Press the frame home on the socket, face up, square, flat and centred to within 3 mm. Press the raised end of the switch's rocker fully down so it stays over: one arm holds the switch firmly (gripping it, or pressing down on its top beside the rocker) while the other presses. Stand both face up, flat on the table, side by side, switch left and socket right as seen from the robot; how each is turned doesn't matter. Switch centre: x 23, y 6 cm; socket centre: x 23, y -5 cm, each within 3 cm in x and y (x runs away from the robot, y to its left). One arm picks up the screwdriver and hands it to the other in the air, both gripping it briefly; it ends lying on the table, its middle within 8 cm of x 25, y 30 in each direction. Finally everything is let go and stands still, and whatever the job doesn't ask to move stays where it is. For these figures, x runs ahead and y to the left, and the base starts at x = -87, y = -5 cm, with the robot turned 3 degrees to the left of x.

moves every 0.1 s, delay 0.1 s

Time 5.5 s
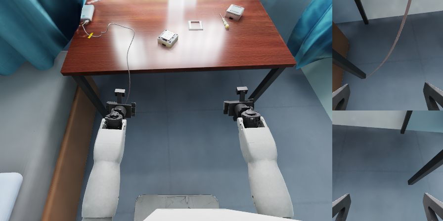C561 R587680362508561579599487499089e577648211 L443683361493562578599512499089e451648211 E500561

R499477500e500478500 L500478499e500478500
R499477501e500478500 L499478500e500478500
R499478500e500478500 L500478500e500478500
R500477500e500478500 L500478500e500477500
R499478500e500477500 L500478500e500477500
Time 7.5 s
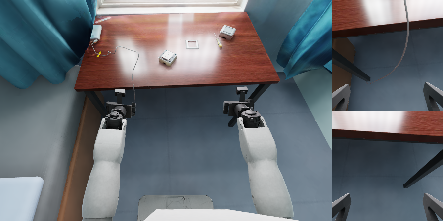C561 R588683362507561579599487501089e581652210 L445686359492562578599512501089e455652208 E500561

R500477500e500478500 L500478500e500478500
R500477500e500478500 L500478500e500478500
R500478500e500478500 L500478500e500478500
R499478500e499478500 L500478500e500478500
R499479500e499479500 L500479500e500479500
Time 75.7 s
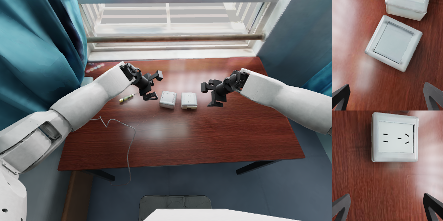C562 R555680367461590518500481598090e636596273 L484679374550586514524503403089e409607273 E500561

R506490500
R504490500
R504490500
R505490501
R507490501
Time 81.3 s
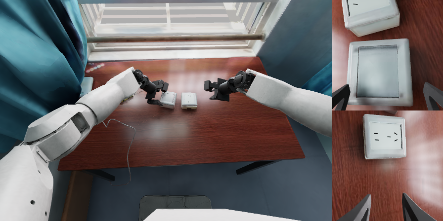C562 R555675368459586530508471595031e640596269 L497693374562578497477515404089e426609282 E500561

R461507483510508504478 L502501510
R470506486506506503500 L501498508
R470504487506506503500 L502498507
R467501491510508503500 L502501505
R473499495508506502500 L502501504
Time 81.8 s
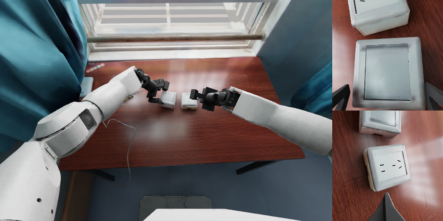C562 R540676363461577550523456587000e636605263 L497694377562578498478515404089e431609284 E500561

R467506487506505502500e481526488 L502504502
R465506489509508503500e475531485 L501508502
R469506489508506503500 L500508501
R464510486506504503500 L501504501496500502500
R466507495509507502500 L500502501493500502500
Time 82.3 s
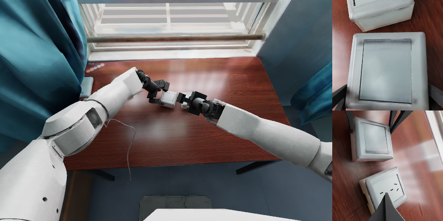C562 R525676361464566566534444575000e627617258 L497698378562579497477514404089e436609286 E500561

R476504498506506502500 L503499502494500501500
R476510498502503502500 L505498503494500501500
R483510506503503501500 L502500501493500501500
R489508510503503500500 L503500503495499501500
R491507508 L504498502498499500487
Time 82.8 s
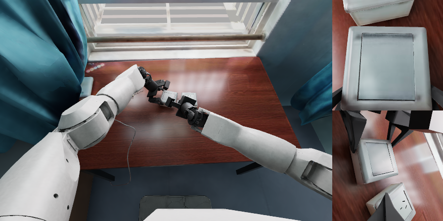C562 R515680362469558575542438566000e617625257 L497699378559580487477501403089e445608290 E500561

R493507507 L502498501499500500487
R496506508 L500499500499500500490
R497505507 L500498501500500499490
R497502506 L501498500500500499490
R497501506 L500498500
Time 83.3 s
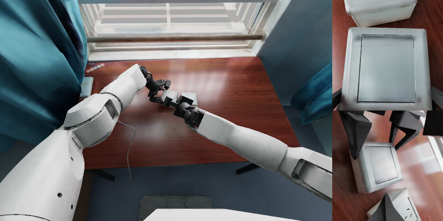C562 R513684365469558575543438566000e612626258 L498699378559580486476500403086e449607291 E500561

R496502506
R497503507
R497502505
R497500503
R498499501
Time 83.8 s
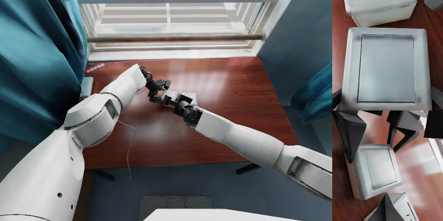C562 R512685367469558576543438565000e610627259 L498699378559580486477500403086e449607291 E500561

R498499500
hold
hold
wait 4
R497504505
R494509511
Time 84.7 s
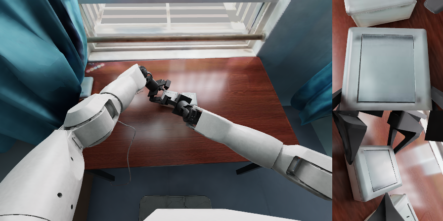C562 R512685368469558576543437565000e609627260 L498699378559579486477500403086e449607291 E500561

R492511513
R492508511
R494506508
R497504505
R498505503
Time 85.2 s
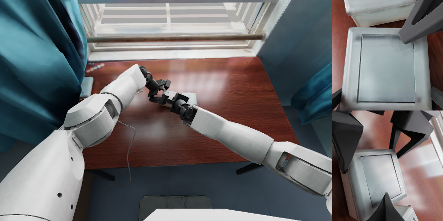C562 R509690373469558576543437565000e603628262 L498699378559579486477500403086e449607291 E500561

R499505502
R499505501
R499506500
R500507499
R500507498
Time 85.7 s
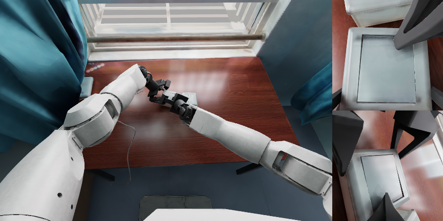C562 R509692374469557576543437565000e602628263 L498699378559580486477500403086e449607291 E500561

R501506497
R501504497
R501504497
R501504497
R501504497
R501503498
R501502499
R501502498
R501502498
R501502499
R501502499
R501502499
R501501499
R501501499
R501502499
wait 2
R501501499
R501503499
R501505499
R501504499
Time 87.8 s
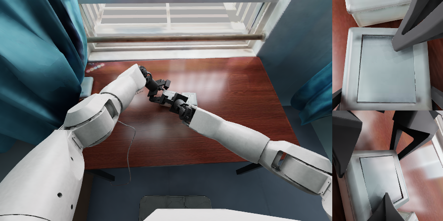C562 R508692375468556577543436564000e601628263 L497699379559580486477500403086e449607291 E500561

R501504498
R501496497
R501488497
R503481489
R508475485
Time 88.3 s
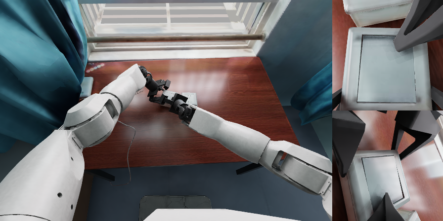C562 R508692373469559575542438566000e602628263 L497699378559580485476499403086e449607291 E500561

R509476486503500501500
R508482489
R504487496
R502489502
R499488505503501501500
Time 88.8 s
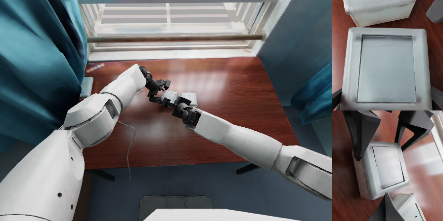C562 R511688366469560574541438567000e609627259 L497699378559580485476500403086e449607291 E500561

R499488505503501501500
R499492503
R499496501
R499497501
R500497501
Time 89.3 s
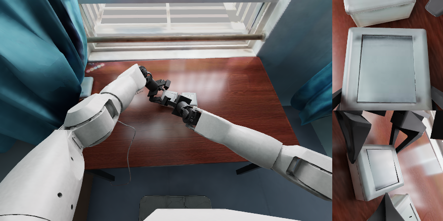C562 R511685367469558576542437565000e609627259 L497699378559580485476500403086e449607291 E500561

R499498500
R499498500
hold
hold
L499499500500500500514
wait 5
R505496496 L497492501
R511493492 L495484501
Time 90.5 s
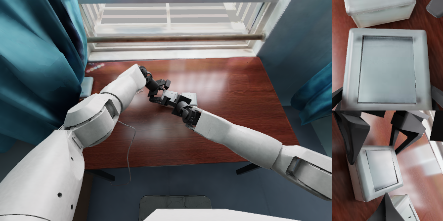C562 R511685367469557576542437565000e610627259 L498699378559579485476500403089e448607291 E500561

R521489486 L491477502
R532488483 L485474504
R526493488 L487482503
R523494487 L487481502
R520491485 L488479499
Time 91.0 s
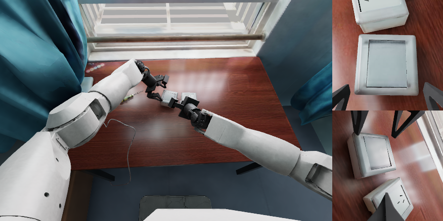C562 R520680361469557576542437565000e620624254 L495690379559579486476500403089e438605290 E500561

R518488484 L491478498
R516495492 L490487500
R514497495 L487491499
R510495494 L488491498
R508495492 L488490498
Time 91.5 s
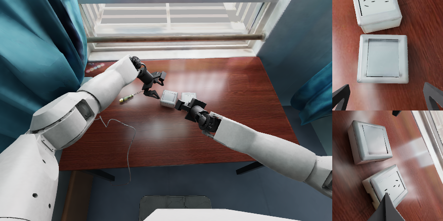C562 R526676356469557576542437565000e627622250 L492683378559579486476500403089e430604288 E500561

R510497494 L488492499
R510498496 L490494498
R507498498 L493495498
R505497497 L493495499
R506497497 L492495499
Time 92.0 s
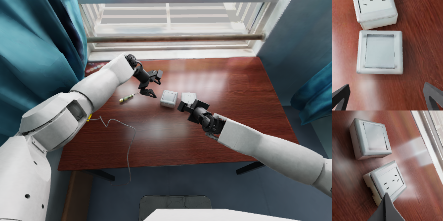C562 R529674353468557576542437565000e630620248 L488680377559579486476501403089e425603287 E500561

R507497496 L492495498
R507499497 L493495499
R504499499 L495497500
L498498500
hold
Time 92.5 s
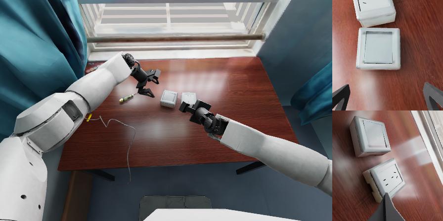C562 R531674352469557576542437565000e632619247 L485678377559579486476501403089e423602286 E500561

hold
hold
hold
hold
hold
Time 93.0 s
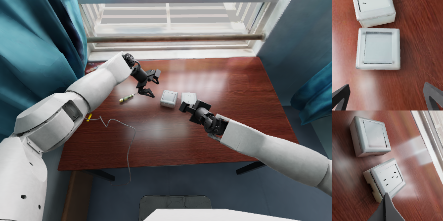C562 R531674352469557576542437565000e632619247 L486678377559579486476501403089e423602286 E500561

hold
hold
hold
hold
hold
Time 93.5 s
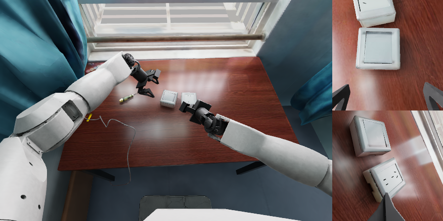C562 R531674352469557576542437565000e632619247 L485678377559579486476500403089e423602286 E500561

hold
hold
hold
hold
hold
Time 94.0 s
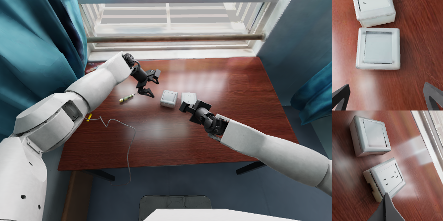C562 R531674352469557576542437565000e632619247 L485678377559579486476500403089e423602286 E500561

done
